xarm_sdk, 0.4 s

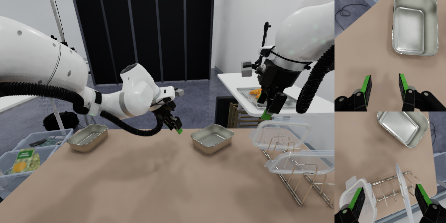R 504 -342 243, 26 13 -96, 94 -25 22, 90. L 625 -37 106, 25 -41 -88, -74 -66 9, 54. Camera -35 -45 502, 91 6 -42, 4 -100 -6
right.set_servo_cartesian([503.6, -342.3, 243.3, 167.2, -11.0, 77.5])
right.set_gripper_position(846)
left.set_servo_cartesian([625.1, -37.4, 106.1, 173.9, -28.2, -45.5])
left.set_gripper_position(508)

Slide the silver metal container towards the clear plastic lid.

right.set_servo_cartesian([515.6, -377.8, 250.8, 168.5, -8.2, 82.5])
left.set_servo_cartesian([653.7, -83.7, 98.5, 171.5, -28.7, -46.8])
left.set_gripper_position(466)
